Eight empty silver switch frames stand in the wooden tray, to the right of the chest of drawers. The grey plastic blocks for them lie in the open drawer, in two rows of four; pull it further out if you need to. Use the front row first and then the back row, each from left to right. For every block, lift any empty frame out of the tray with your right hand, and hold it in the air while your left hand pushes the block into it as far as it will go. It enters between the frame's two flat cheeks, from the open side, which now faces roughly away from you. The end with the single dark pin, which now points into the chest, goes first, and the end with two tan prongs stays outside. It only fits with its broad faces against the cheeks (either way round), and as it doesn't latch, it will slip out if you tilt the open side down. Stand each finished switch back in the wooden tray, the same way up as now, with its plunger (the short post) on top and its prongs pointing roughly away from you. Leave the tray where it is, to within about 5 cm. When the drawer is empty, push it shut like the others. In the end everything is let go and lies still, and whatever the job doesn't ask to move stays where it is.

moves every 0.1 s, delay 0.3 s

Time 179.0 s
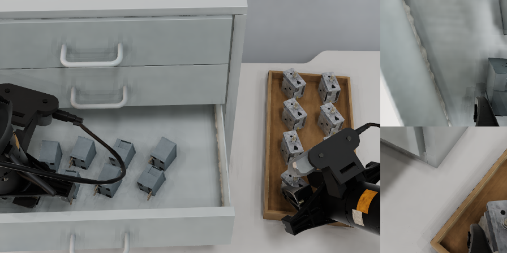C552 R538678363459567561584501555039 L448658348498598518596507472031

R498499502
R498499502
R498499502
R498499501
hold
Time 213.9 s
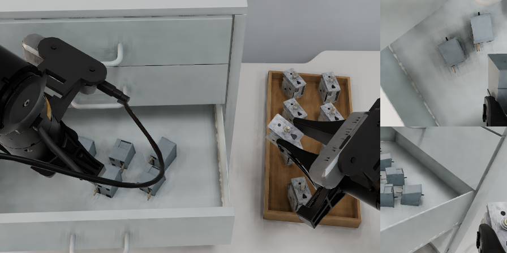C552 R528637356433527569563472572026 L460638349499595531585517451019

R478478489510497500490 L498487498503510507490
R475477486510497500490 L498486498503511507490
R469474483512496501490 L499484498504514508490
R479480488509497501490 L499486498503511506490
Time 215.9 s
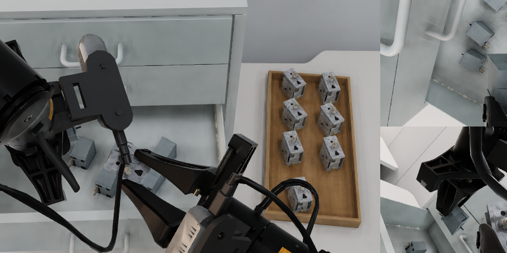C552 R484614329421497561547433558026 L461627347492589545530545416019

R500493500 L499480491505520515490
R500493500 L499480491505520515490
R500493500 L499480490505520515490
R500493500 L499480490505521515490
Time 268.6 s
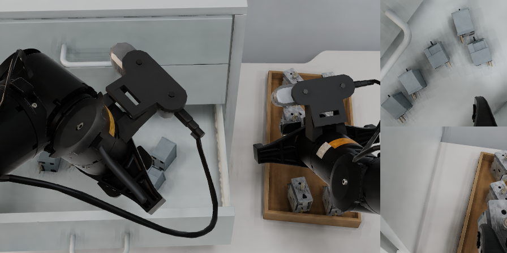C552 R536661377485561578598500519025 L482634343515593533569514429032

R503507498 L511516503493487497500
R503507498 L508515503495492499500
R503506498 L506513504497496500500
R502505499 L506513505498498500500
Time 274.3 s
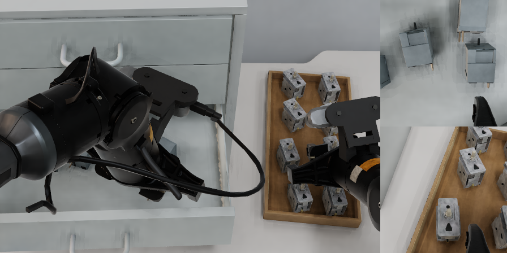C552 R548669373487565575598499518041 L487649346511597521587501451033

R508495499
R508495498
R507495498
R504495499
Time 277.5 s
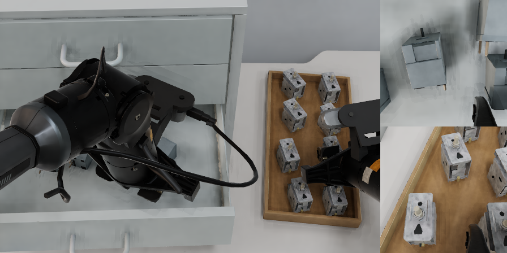C552 R553677377485567573598500520041 L486658350508598516588500452033

R500503502
R500503502
R500503502
R500503502
R500503502
R500503502
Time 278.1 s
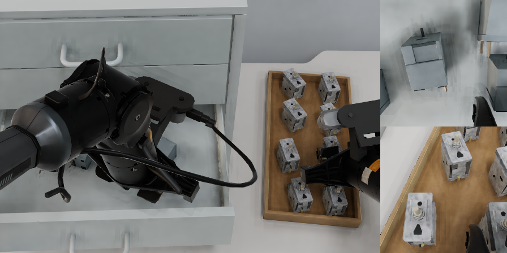C552 R553677377485567573598500520041 L486658350508598515587500451033

R500503502
R500502501
hold
hold
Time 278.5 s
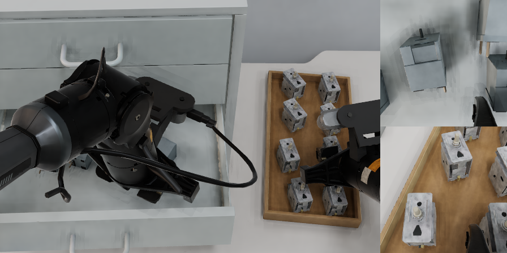C552 R553677377485567573598500520041 L486658350508598515587500451033

hold
R500501500500500500460 L500500500499500500467
R500500500500500500460 L500500500499500500467
R500500500500500500474 L499500500499500501481
R500501500500500500479 L498501498499500501481
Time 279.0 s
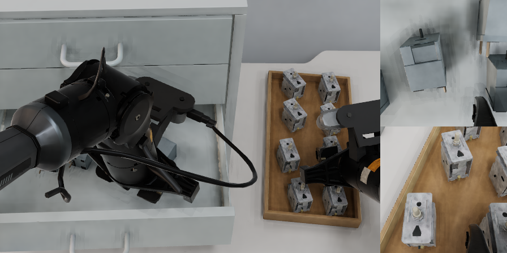C552 R553678377485567573598500520033 L486658350508598515587500451026

R500500500500500500479 L498500498499500501481
R500500500500500500479 L497500498
R500483498503500501490 L500480492502500499490
R500465496505500501490 L503461486505500498490
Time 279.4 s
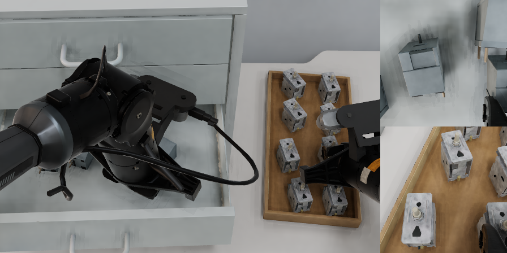C552 R553678378485567573598500520022 L486658350509598515587500451019

R496448492511498501490 L502449481508501498490
R491440490515495500490 L501447478509503498490
R484447486516492498490 L496462481508507502490
R477454485515489495490 L492476487506511505490
R475464485512489494490 L490486491504511507490
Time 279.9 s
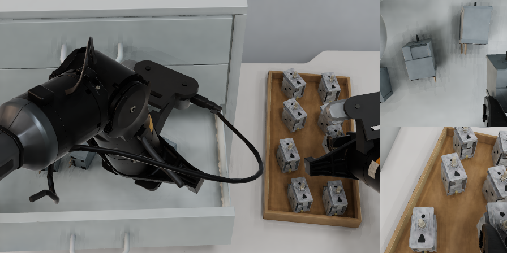C552 R553668376484562577598500520022 L488647348513597522586499450019

R473468484512488494490 L489490493504514509490
R471468483512488494490 L488491493505516510490
R474471484511489494490 L489492494505515509490
R471471483512488494490 L489492494505515510490
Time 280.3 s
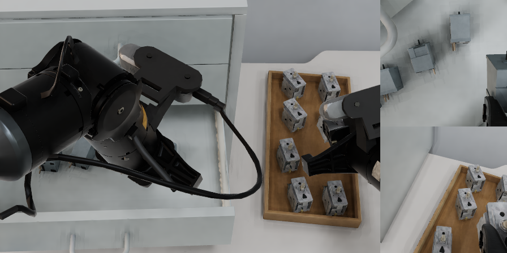C552 R547654373478551584595492530022 L488639345514595528581505442019

R470471481512488494490 L490490495506516510490
R471474482511489495490 L490491495505515510490
R470475481511488495490 L490490495505515510490
R469475479512488495490 L489490495505515510490
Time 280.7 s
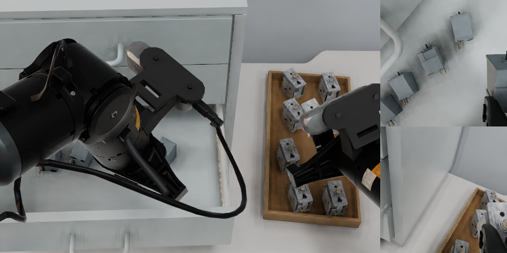C552 R539645368471542586590481540022 L485636345511594531570515430019

R470476480511489496490 L489491495505514510490
R469476478512488496490 L489491495505515510490
R468476477512488496490 L489490494505516511490
R469478477512488496490 L490490495505515510490
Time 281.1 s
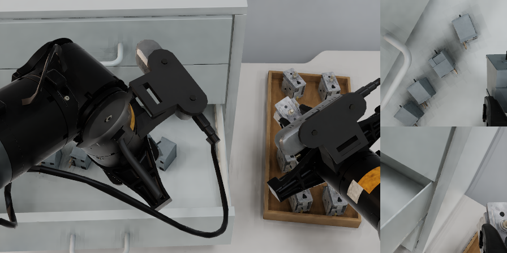C552 R529638363462534586582471549022 L483634345509593535556524421019

R468479476512488497490 L490490495505515510490
R467479474512488497490 L489490495505515511490
R468480474511488497490 L489490495505514510490
R468480473512488497490 L489489495505514511490
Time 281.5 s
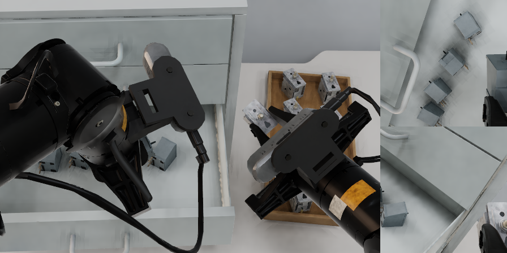C552 R519632357452526584574461555022 L481631344507592539539533414019

R467481472512488498490 L490489494505514511490
R467481471512488498490 L490489494505514511490
R467482469512488498490 L489490494504514511490
R468482468511488499490 L488490494504514511490
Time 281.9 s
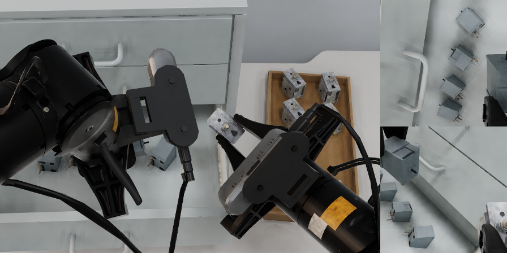C552 R508627349442519579565452559022 L479628344505590543521541411019

R468482468511488499490 L488489494504514511490
R469483467511488499490 L488489493505514512490
R470483465511488500490 L488489493505513512490
R470483464511488500490 L488489493505513512490
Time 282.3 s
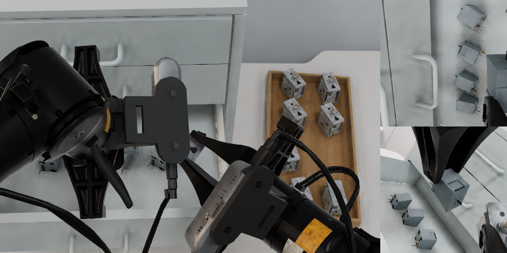C552 R497622340431511572554442561022 L477625344504588547503547412019

R480487474508492501490 L490492494503509509490
R490491485505496501490 L489490493504511510490
R497494494 L487487492505515513490
R500496497 L485484490506518516490
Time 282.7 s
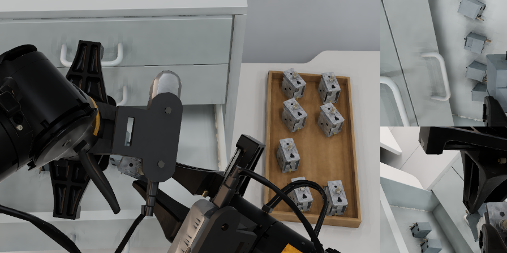C552 R487618330422505563545435561022 L475622343503586551485551415019

R500497497 L484482489507520517490
R500497497 L483481488507519517490
R500497497 L482481487507519518490
R500497497 L486487490505513513490
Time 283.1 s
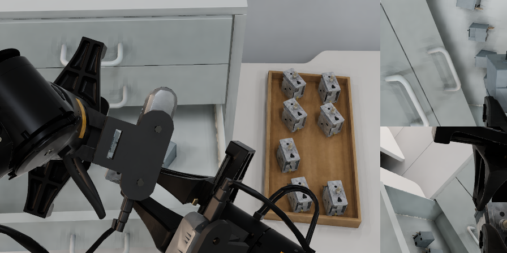C552 R485617328421503561544433560022 L472618341502583556465553423019

R500497497 L488489489505511512490
R500497497 L489491488505510511490
R500498497 L490491488504509510490
R500498498 L495495491503506508490
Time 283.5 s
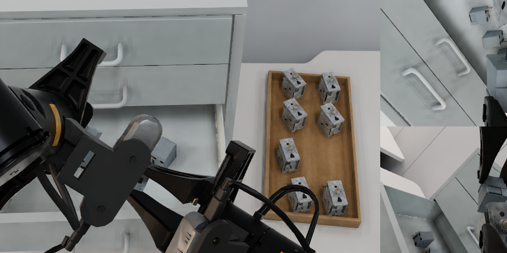C552 R485617328421503562544433560022 L469613339502579561445552435019

L499500493502503505490
L501503493501502504490
L502504494501501504490
L503504495501500503490
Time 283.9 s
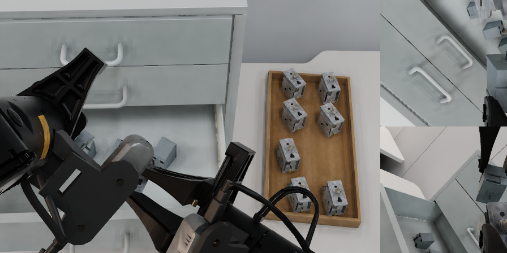C552 R485616328421503561544433560022 L468610337502576565434549444019

L503504495
L500505496
L498506497
L496506498499499503490
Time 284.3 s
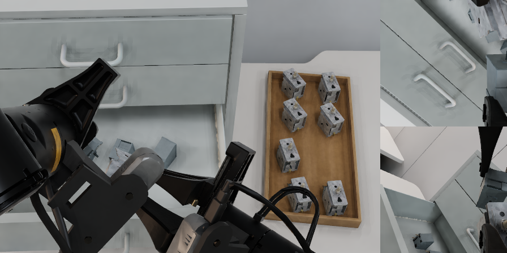C552 R485616328421502561544433560022 L470610336502575566431549446019

L495506498499499503490
L495505498499499503490
L495506498499499503490
L495505498499499503490
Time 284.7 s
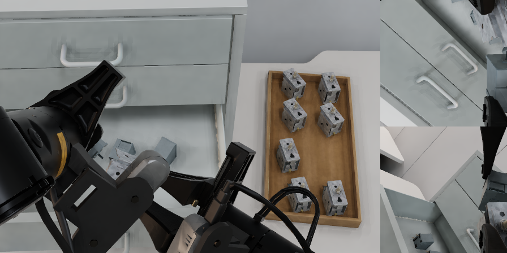C552 R485616328421502561544433560022 L471610335503575566431549447019

L495505498499499503490
L495505498499499503490
L495505498499499503490
L495505498499499503490
L496504498
L497503499
L499502499
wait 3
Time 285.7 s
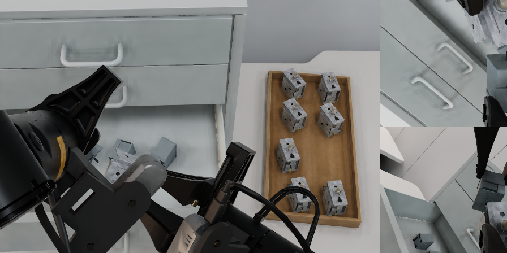C552 R485616328421502561544433560022 L470611335501575566430548446019

hold
L501501499502500500490
L503501498504500500490
L507502499504500500490
L511501500503500498490
L511499501502501498490
L509499502
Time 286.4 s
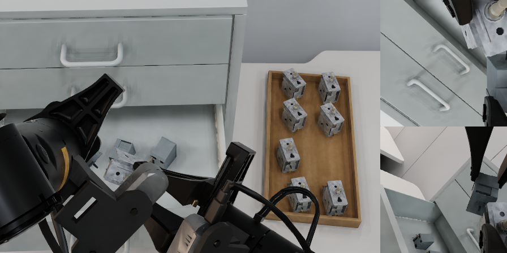C552 R485616328421502561544433560022 L470612334499575566430547446019

L508496504502500497490
L507493505502500496490
L506493504504495490490
L505494502506492484490
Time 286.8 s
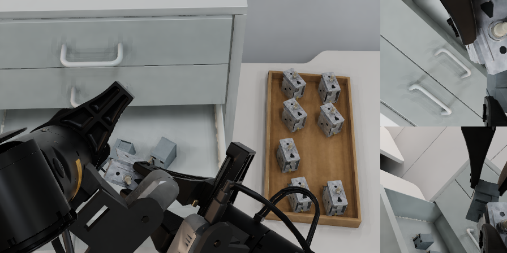C552 R485616328421502561544433560022 L472614333498574567430547446019

L504496500507490482490
L503497498506492484490
L503495498506493485490
L503495497506494485490
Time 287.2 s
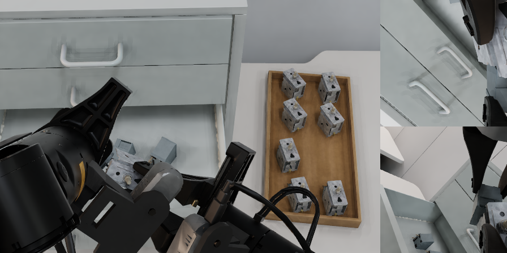C552 R485616328421502561544433560022 L472614334500573569438554443019

L504494498505496489490
L505493499503499492490
L505492500502501495490
L505492500502502496490
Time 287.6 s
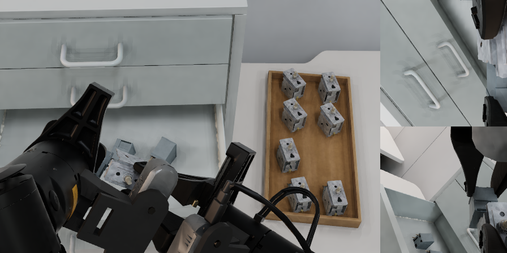C552 R485616328421502561544433560022 L472615333501569572451564440019

L505492500502502496490
L505492499502502496490
L505492500502502496490
L505492500502502496490
L505492499502502496490
L505493500502502496490
L505493500502502496490
L505493500502502496490
L505493500502502496490
L504490501501505501490
L503488502499507507490
L501487503498510511490
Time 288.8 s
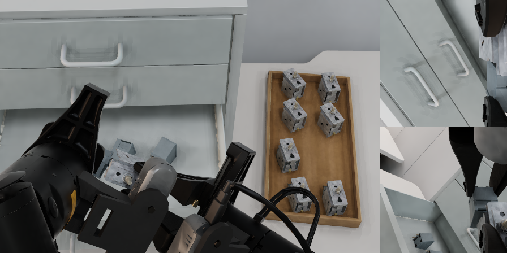C552 R485616328421502561544433560022 L472615333502568573454565440019

L499488503496510514490
L498492502495510515490
R500502500 L497493502494510515490
R500502500 L501498502496506511490
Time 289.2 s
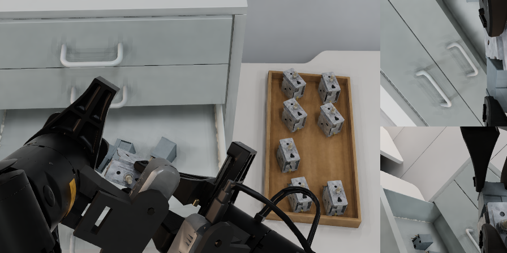C552 R485616328421502561545433559022 L473612333504568573446563444019

R500502500 L504503501497503506490
R500502500 L504505501497500503490
L504503501498499502490
L505500502
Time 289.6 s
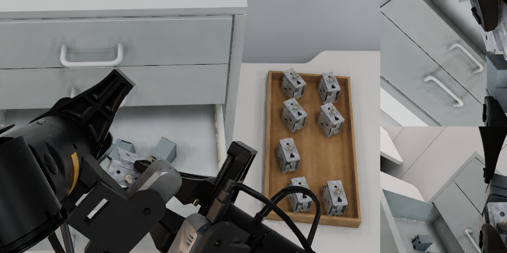C552 R485616328421502561545433559022 L473610334502571570431552449019

L505499502499499500490
L504500500501495493490
L502503498502491487490
L502504497503489485490
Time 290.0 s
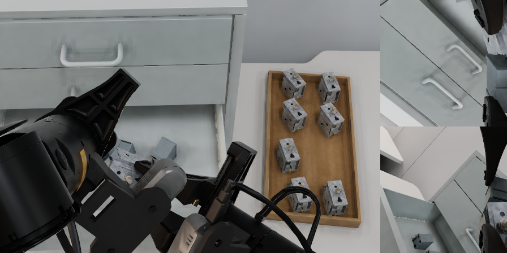C552 R485616328421502562545433559022 L474610335501572569431551448019

L502503497504491486490
L502503496504492487490
L503502496504493488490
L503501497502496491490
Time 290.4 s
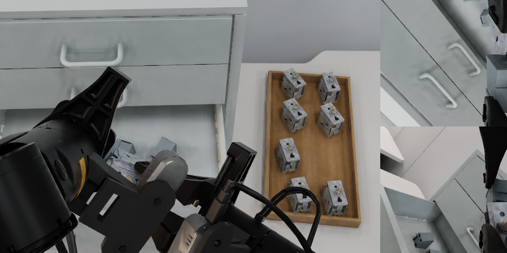C552 R485616328421503562544433560022 L474611334502570571443559443019

L503500498501499495490
L504499498
L504499499
L504499499
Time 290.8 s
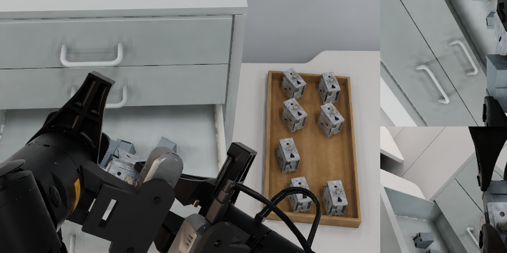C552 R485616328421503562544433560022 L473612334503567574454567441019

L504499499
L504499499
L504499499
L504499499
L503500499
L503500499
L503500499
L503500499
L503500499
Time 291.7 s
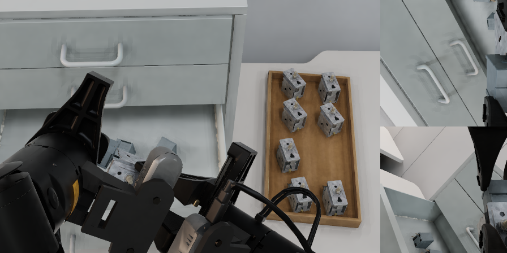C552 R485616328421503562545433560022 L474612333504567574455567441019

L503500499
L503500499
L502500499
L502500499
L502500499
L502500499
L497500498
L492501497
L487499498
L483498499
L481498501
L480498502499497502490
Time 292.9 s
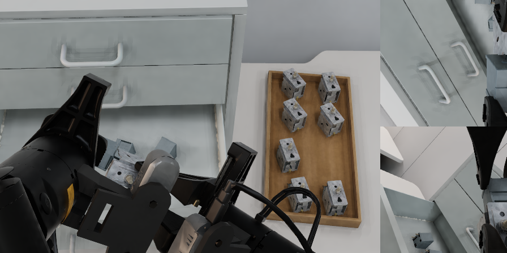C552 R485616328421502562545433560022 L474611333506566574455569443019

R501502501 L479497504499496503490
R501502501 L478497504499496503490
R501502501 L478497503499496503490
R501502501 L478496503499496503490
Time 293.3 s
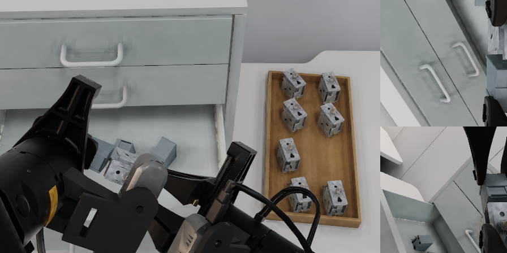C552 R485615328421501562545433559022 L472610332509566574455569444019

R501502501 L480498503499497503490
R501502501 L483500503499497503490
R501502501 L485501503499496503490
R501502501 L486501502499496503490
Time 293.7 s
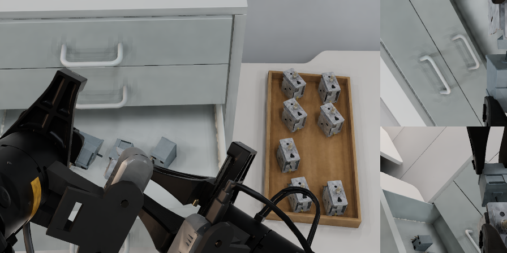C552 R485615328421501562545433559022 L470609332509566574455569444019

L487501502499496502490
L486502502499496502490
L486502502499496503490
L487501502499496503490
L487501503499496502490
L486501503499496502490
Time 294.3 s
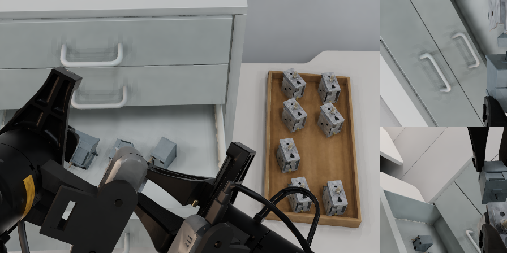C552 R485616327421501561545433559022 L469609332510566574454569444019

L487501503499496503490
L487501502499496503490
L487501502499496503490
L486501503499496503490
L486501503499496503490
L487502503499496503490
L487502503499496503490
L487502503499496503490
L487502503499496503490
L487502503498496503490
L487502503498496503490
L489502502499496503490
L490501502499497502490
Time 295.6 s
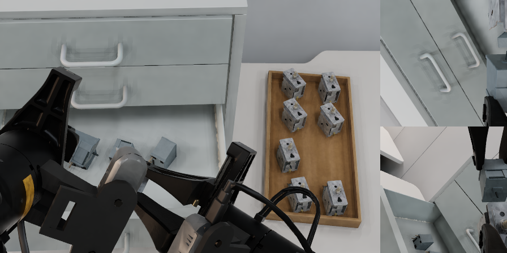C552 R485616328421502561545433560022 L469609332510566574454569444019

L490501502499496502490
L490501502499496502490
L490501502499497502490
L490501502499497502490
L490501502499497502490
L490501502499497502490
L490501502499497502490
L492501501499497502490
L494501500499498502490
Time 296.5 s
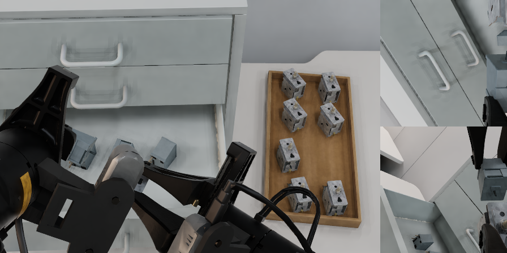C552 R485616328421502561545433560022 L468609333509566574455569444019

L497501500
L498500500
hold
hold
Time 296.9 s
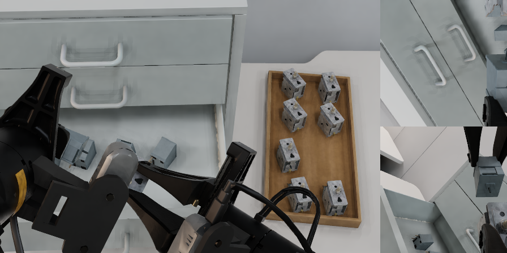C552 R485616328421502561545433560022 L466609333507567574455568443019

hold
hold
hold
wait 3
L503500501499503505490
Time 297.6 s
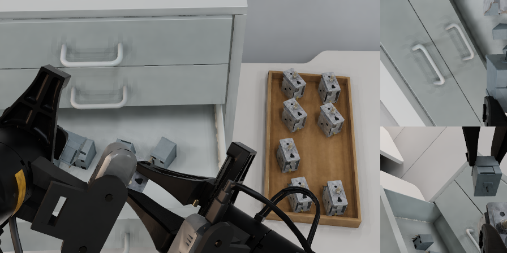C552 R485616328421502561545433560022 L466609333506567574455568442019

L506502502498506509490
L509504503497508512490
L510507502496508513490
L509506501496507510490
L510506500496507509490
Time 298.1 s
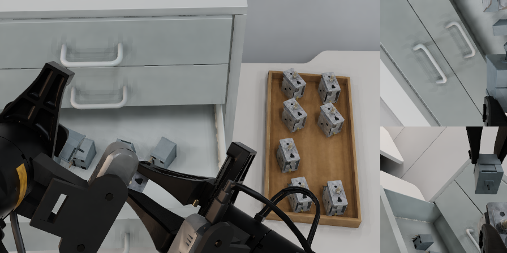C552 R485616328421502561545433560022 L466608334504568574449565443019

L510506500496508510490
L510506500496507509490
L507505499497504506490
L505505499498502502490
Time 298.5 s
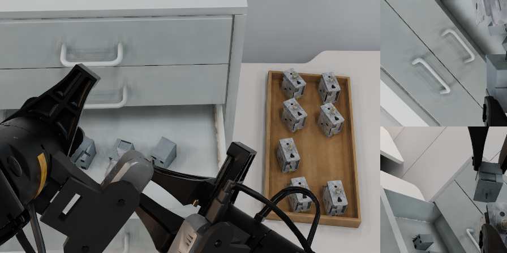C552 R485616328421502561545433560022 L468609334502570571437556446019

L504504499
L504503499
L504503499
L504503499
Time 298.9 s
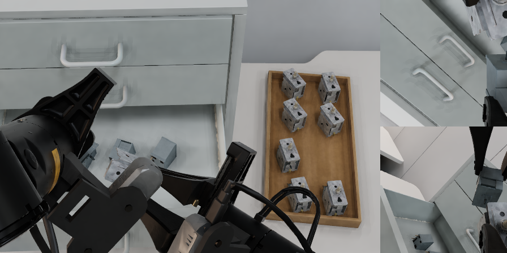C552 R485616328421502561545433560022 L469610334500572569432551447019

L503503499
L504503499
L503503499
L503503500
L503503500
L503503500
L503502500
L503502500
L503502500
L502501500
L502501500
L502501500
L502501500
L502501500
L502501500
L502501500
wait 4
L503499500500501501490
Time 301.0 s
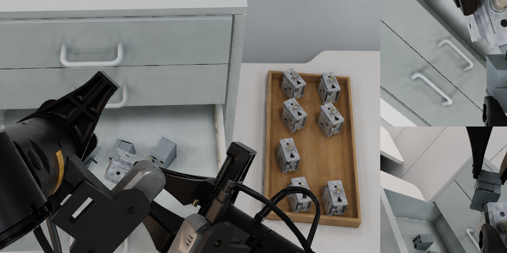C552 R485616328421502561545433560022 L470611334501573569432550447019

L506500500500501503490
L508501499
L508503499
L504502500
L500500502
L499497503501497500490
